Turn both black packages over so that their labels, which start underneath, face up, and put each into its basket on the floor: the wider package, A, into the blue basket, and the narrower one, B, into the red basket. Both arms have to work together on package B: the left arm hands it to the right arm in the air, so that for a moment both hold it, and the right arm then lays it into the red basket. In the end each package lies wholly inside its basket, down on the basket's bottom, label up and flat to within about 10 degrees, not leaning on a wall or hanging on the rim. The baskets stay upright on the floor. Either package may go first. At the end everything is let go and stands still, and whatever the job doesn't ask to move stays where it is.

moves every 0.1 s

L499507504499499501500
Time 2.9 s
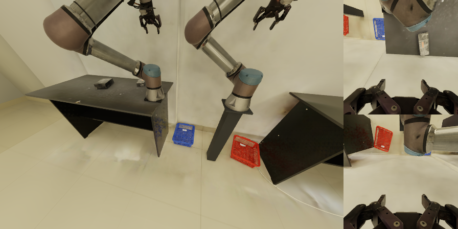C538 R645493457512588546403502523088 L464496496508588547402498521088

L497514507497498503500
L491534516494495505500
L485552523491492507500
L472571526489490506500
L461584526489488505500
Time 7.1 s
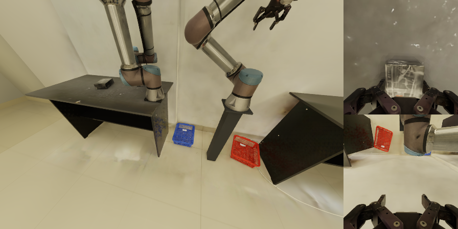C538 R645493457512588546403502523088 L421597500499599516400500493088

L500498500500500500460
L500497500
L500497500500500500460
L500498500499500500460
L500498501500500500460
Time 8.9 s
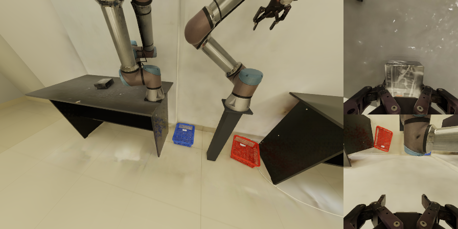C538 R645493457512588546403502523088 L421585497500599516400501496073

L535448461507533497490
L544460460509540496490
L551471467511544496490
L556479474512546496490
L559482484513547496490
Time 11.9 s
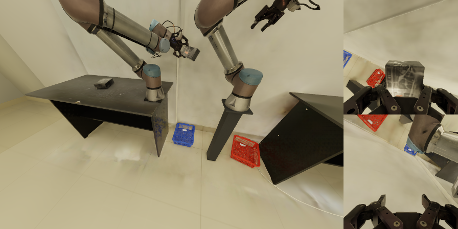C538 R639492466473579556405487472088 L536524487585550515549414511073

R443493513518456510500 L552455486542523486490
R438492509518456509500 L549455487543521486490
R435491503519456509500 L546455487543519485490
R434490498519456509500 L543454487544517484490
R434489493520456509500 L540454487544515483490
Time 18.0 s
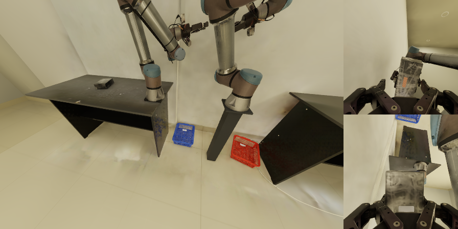C538 R587496461412544516488511401078 L561485469598482493491488401088

R591555488500495489490 L471540545461486525500
R589567488500495488490 L467546546460484526500
R587574488501494489490 L463550546460482526500
R585578487501494490490 L457554545459480525500
R583581487502494491490 L451557544460478525500
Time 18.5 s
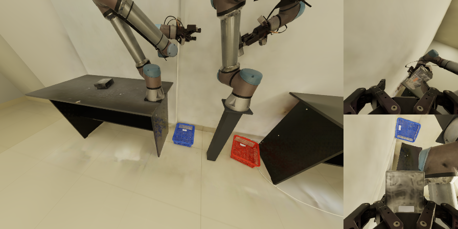C538 R613515458417554511494512401078 L551498483599510512515450415088

R580583485503493491490 L443558542460476523500
R578585484504493492490 L437559540460475522500
R575588483504492492490 L429559537461472519500
R573589482505492493490 L424558534461471518500
R569592481505491493490 L418556530462468515500
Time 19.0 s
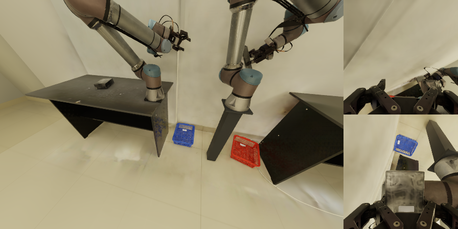C538 R637541454421560508503516401078 L532515496588539527548428449088

R566594480506490494490 L413555527463466513500
R563596479507490494490 L408552524465464510500
R560597479507489494490 L404550521467462508500
R558599478508489493490 L401547518469459506467
R555600478508488493490 L400544515471458504467
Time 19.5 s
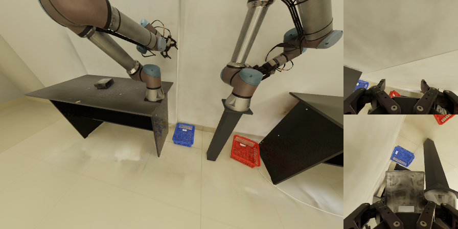C538 R656569448424565504515523404078 L505531503570560539566425499088

R553602478508488492490 L399540512473456503467
R551603478508487492490 L398537510475455502490
R549604479508487491490 L397534507477454500475
R548605479508487491490 L397530505479453499490
R546605480508486490490 L398525503480452498500
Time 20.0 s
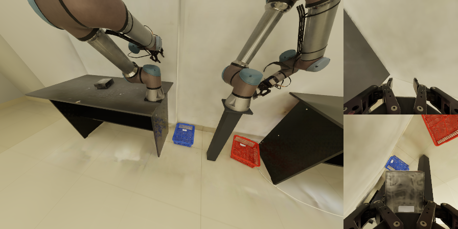C538 R671600442430571500529529409078 L474542507547573550556432547055

R545606480508486490490 L399522501481452497500
R544606480508486489490 L400518499481452497500
R543607480508486489490 L400515498482452496500
R544607481508486488490 L401512498482452495500
R543608481507486487490 L401509498483451495500
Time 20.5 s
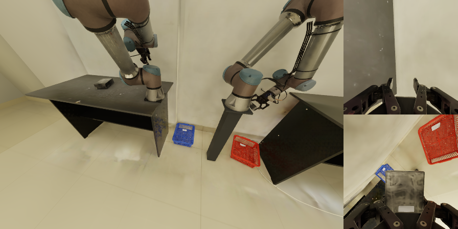C538 R684632436439579497546532417078 L444547507524582552521443579055

R543608481507486487490 L401507499483451494500
R542608481507487486490 L401506501483452494500
R542608481506487486490 L400506504482452493500
R541608480506488485490 L400506506482452492500
R541608480506488484490 L398507509482452491500
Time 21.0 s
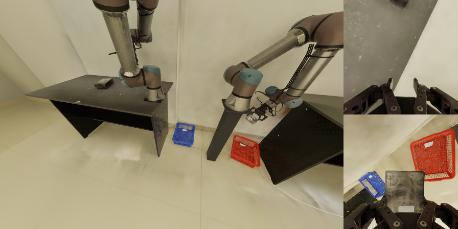C538 R697664431451587495561530426078 L415549507505590544474459587055

R541608480505488483490 L397509512483452491500
R541609479505489482490 L394512515483452491500
R540609479505489482490 L392515517483452490500
R539609478505490481490 L390519518483452490500
R539608478505490480490 L389523519484452490500
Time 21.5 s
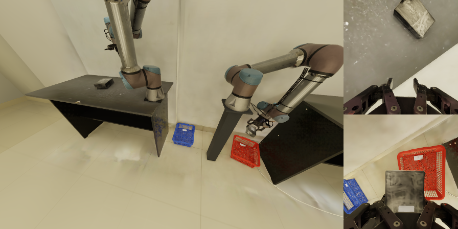C538 R709696425468595496573522436078 L383553512496596527431478569055

R538608477505491479490 L388527519484452491500
R537607477504491478490 L388530519485452491500
R532598478504492478490 L389532517485452492500
R528588480504493479490 L390533516486452492500
R521569484503495483490 L400530513488456493500
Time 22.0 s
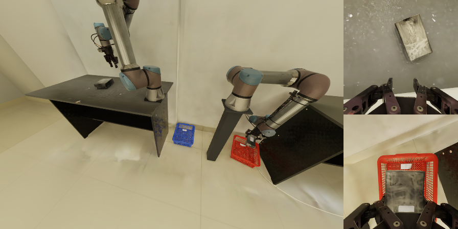C538 R720727419490600499582507443078 L350561517497600509404494529055

R516552488502496487490 L410526510489460494500
R510534492501498492490 L430520507492469496500
R506520495501499495490 L447515504494476497500
R503511497 L466510503496484498500
R502505498 L480506501498491499500
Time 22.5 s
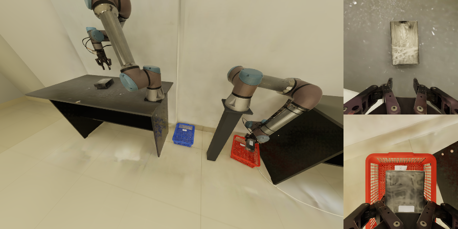C538 R723737416499600500584501445078 L330566519499600501400499498055

R501503499 L489503501499495499500
L495502500
L497501500
hold
hold
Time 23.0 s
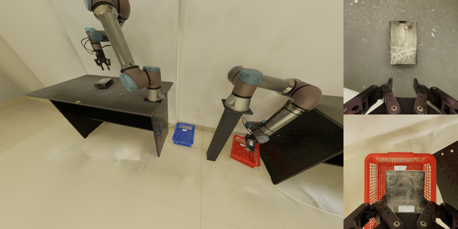C538 R723738416500600500584500445078 L328567519500600500400500495055

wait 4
R499507499
R498515499
R495539497
R492560496
R489576495499499501490
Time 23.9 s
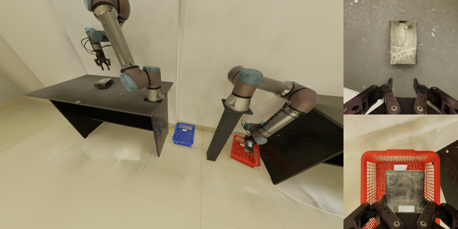C538 R723745416500600500584500445078 L328567519500600500400500495055

R488586494
R489578494
R490569495
R493555496
R495545498
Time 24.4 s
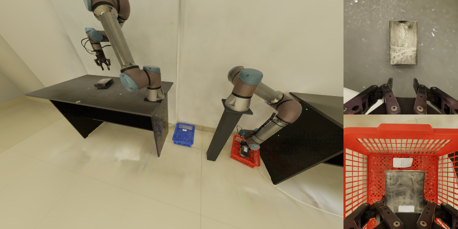C538 R720767414499600500584501446078 L328567519500600500400500495055

R497533499
R498524499
R498515499
R499509499
R499505499
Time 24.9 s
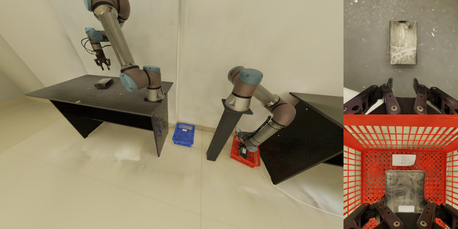C538 R719774414499600499584501446078 L328567519500600500400500495055

R499502500
hold
hold
R499500500500500500514
R499499500500500500510
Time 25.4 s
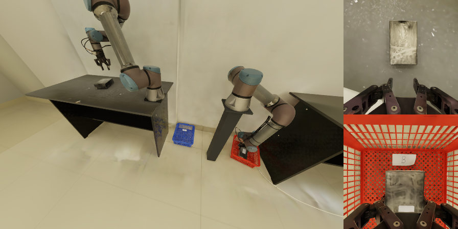C538 R719774414499600499584501446078 L328567519500600500400500495055

R500499500500500500510
R500499500500500500510
R500499500500500500507
hold
R502493500
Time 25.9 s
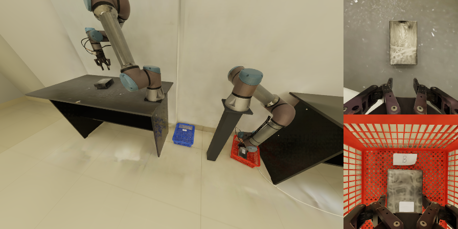C538 R719774414499600499584501446088 L328567519500600500400500495055

R502486500
R502467500
R502451500
R501431500
R501415500
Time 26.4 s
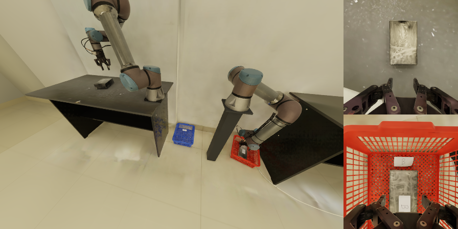C538 R719764414499600499584501446088 L328567519500600500400500495055

R501406500
R500402500
R500409500
R500418500
R500436500
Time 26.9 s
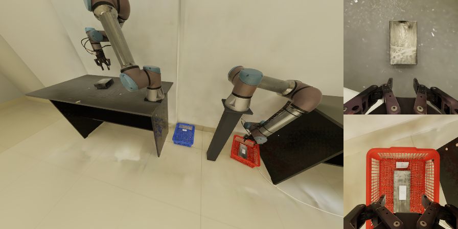C538 R719737414499600499584501446088 L328567519500600500400500495055

R500452500
R500469500
R500482500
R500491500
R500496500
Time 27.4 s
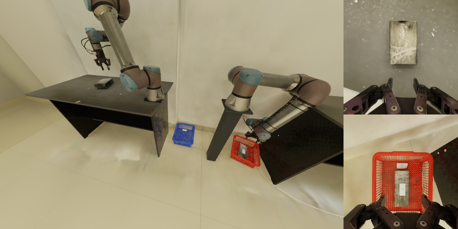C538 R719727414499600499584501446088 L328567519500600500400500495055

hold
hold
hold
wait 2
L499508500
L498515500500498500500
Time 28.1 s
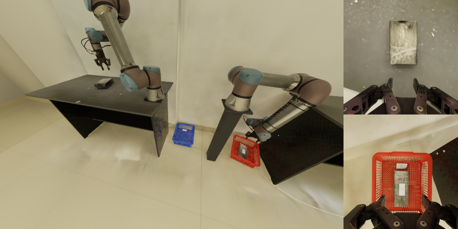C538 R720726414499600499584500446088 L328567520500600500400500495055

L496533499500496500500
L495549499500494500500
L495557498500494500500
L496561498500495500500
L498560497500497500500
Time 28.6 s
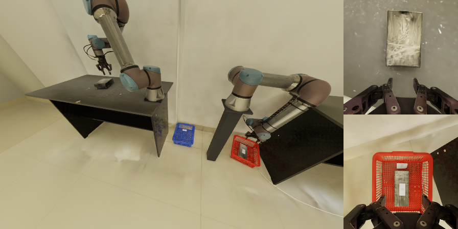C538 R719727414499600499584501446088 L326581520500600500401500490055

L499558497
L500546489
L501534481
L501521472500498500500
L501512466500496500500
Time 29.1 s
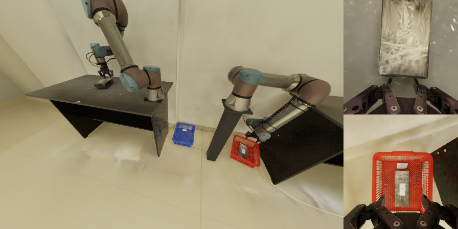C538 R719727414499600499584501446088 L327593516500600500401500488055

L502506454500494500500
L502501445500493500500
L505500437500493500500
L507500432500494500500
L509500429500496500500
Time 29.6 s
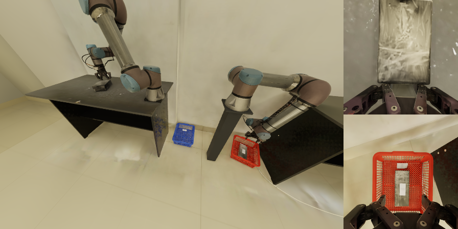C538 R719727414499600499584501446088 L328594499500600500402500482055

L512500428
L514499428500500500500
L516499428500502500500
L518499429500505501500
L519499429500507501500
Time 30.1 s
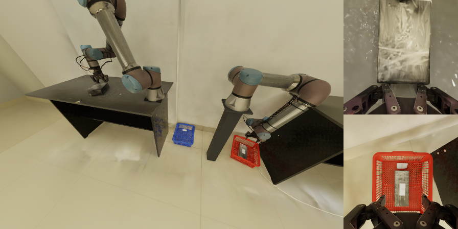C538 R719727414499600499584501446088 L332594478500600500402500482055

L520500429500510501500
L520500429500512500500
L520500429500515500500
L520499428500518500500
L520499429500521500500
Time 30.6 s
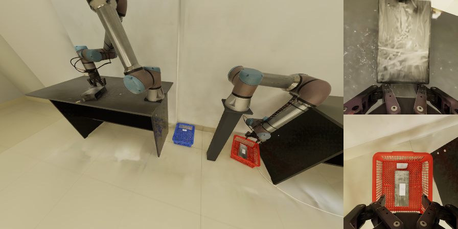C538 R719727414499600499584501446088 L338594457500600500400500496055

L519499430500523500500
L516499438500522500500
L513500445500520500500
L510500456500517500500
L508500464500514500500
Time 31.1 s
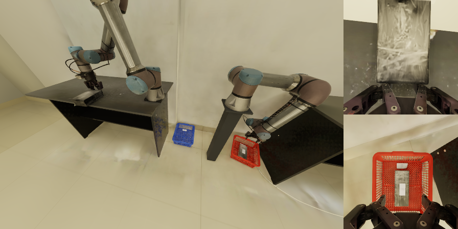C538 R719727414499600499584501446088 L342594439500600500401501517055

L505500476500509500500
L503499485500506501500
L502499492500503501500
L501499496
L501499497
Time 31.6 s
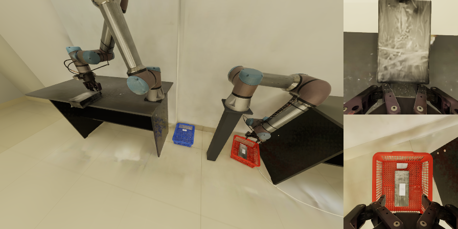C538 R719727414499600499584501446088 L343594435500600500403500523055

L500500498
hold
hold
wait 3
L501493503
L501486505
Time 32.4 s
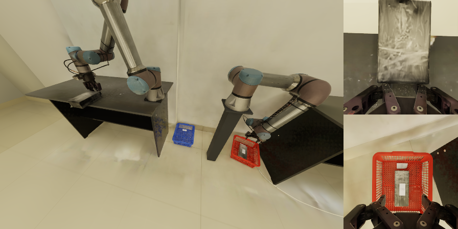C538 R719727414499600499584501446088 L343594434500600500403500524055

L501465507502498497533
L501446508503496495533
L497440494508488488533
L494440478512481481533
L492450461515475474525
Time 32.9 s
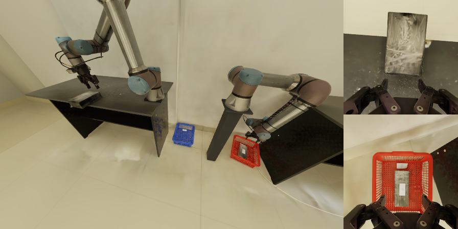C538 R719727414499600499584501446088 L343580434508600505402507516083

L491459449517472470510
L491470440518470467500
L491476435519470466500
L491480433520469466500
L491482431520469466500
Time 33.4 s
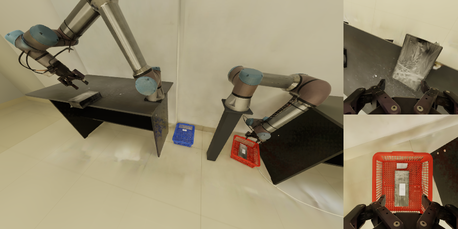C538 R719727414499600499584501446088 L340571416535589529408539491088

L492484432521469466500
L492486432521468466500
L493492434521469466500
L493498435521469466500
L493509439520470465500
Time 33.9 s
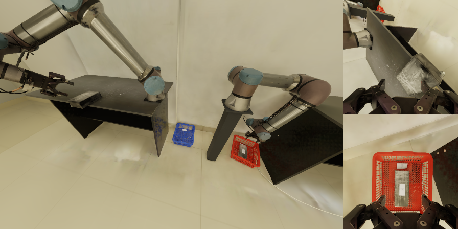C538 R719727414499600499584501446088 L338568396548564560434571477088

L493519442520471465500
L493531449521472464500
L492541454522472464500
L489548463523472465500
L487551470524472467500
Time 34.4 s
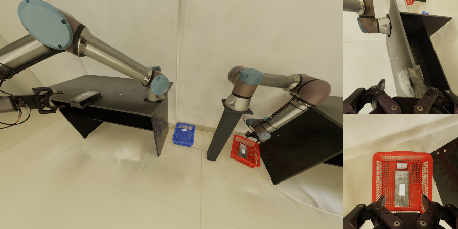C538 R719727414499600499584501446088 L336577381544531584471594481088

L484548478523474471500
L482544484521475476500
L483534489517480482500
L486526493513484487500
L490517496508490492500
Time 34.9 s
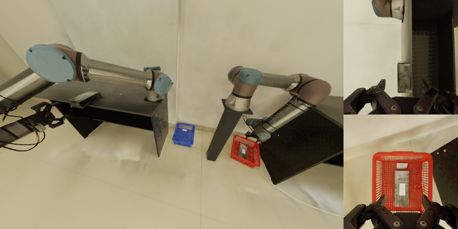C538 R719727414499600499584501446088 L331589376527504596497600497088

L494510498505494495500
L496506499502497497500
L498503500
L499502500
hold
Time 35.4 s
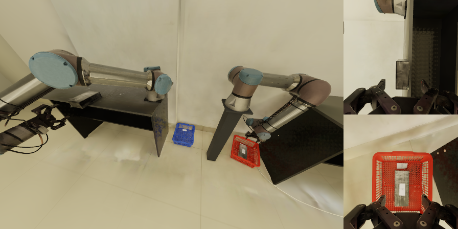C538 R719727414499600499584501446088 L330590376523500597500600500088

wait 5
L501499507
L503499513
L507499530
L509497545500499500500
L512498554
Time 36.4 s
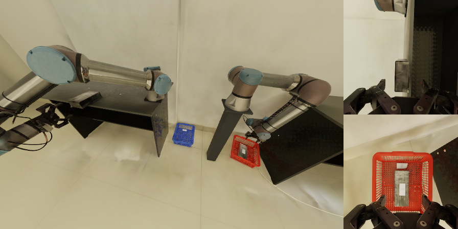C538 R719727414499600499584501446088 L331591382523500597501600500088

L513498559
L513498554
L512498548
L509498538
L508498531
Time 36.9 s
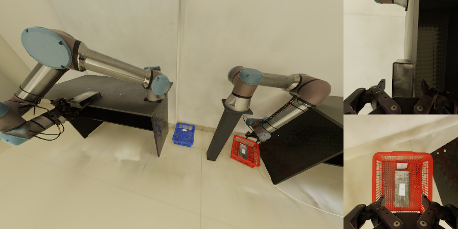C538 R719727414499600499584501446088 L335591397522500598501600500088

L505498521
L503498513
L502498507500500500460
L501497504500500500460
L500496502500500500460
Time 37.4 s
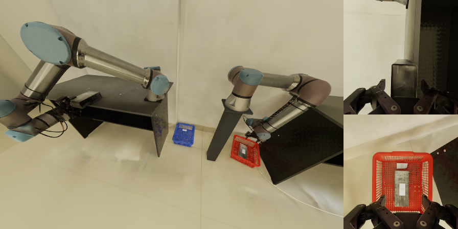C538 R719727414499600499584501446088 L336590401522499598501600500084

L500496502
L500497501500501501460
L500497501500501500460
L500498500500501500460
L500498500500500500460
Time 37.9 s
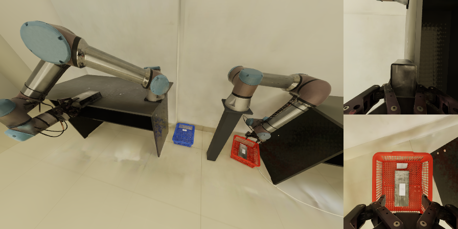C538 R719727414499600499584501446088 L336590401522499597501600500049

L500499500500500501460
L500499500500500501460
hold
hold
hold
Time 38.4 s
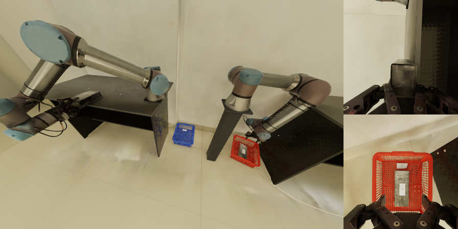C538 R719727414499600499584501446088 L336589401522500597500600500049

hold
L500493499
L500485499
L510472487501502497490
L521461476501504494490
L540464456502508489490
L555470440503510485490
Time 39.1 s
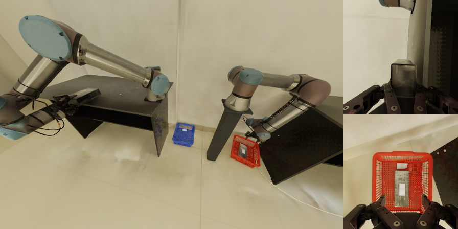C538 R719727414499600499584501446088 L340582396526498597504600501049

L567479427503512482490
L574487420503512480490
L578495416502511478490
L580500415500510478490
L582506416498508477490
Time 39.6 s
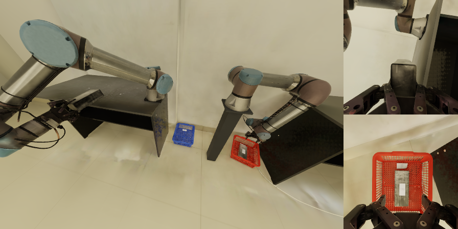C538 R719727414499600499584501446088 L362578373535490593524597502049

L583510417497507477490
L585516420495506476490
L586521423493505476490
L588527428491503475490
L590533432489502475490
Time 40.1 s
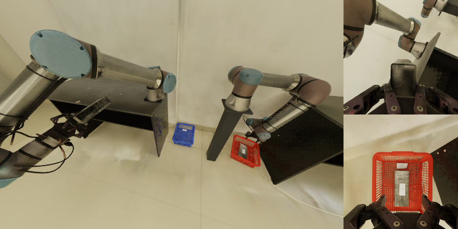C538 R719727414499600499584501446088 L387582349538486591547588494049

L592539438487500474490
L594543443486498473490
L596548451484497473490
L597551458484495472490
L598555467483494472490
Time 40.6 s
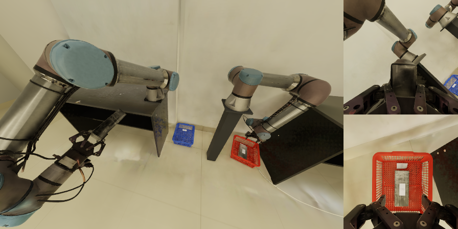C538 R719727414499600499584501446088 L415595333533490594569570483049

L599557474483492471490
L600559483483491471490
L600561491483490471490
L600562500484489471490
L599563508484488471490
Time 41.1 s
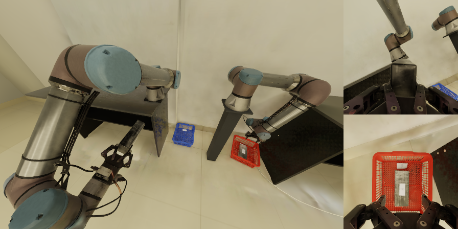C538 R719727414499600499584501446088 L445612328522499597588544480049

L597563518485487471490
L596563526485486471490
L593563535486485471490
L590563542487484471490
L586562549488484471490
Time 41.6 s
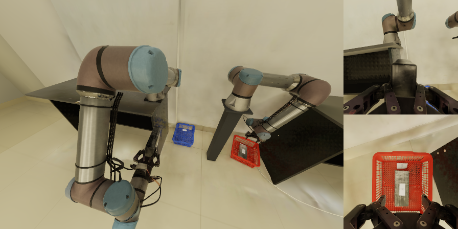C538 R719727414499600499584501446088 L473631335510510599599513489049

L583561555488484471490
L578561563489484471490
L575560568490483471490
L570559574491483470490
L566558578492483470490
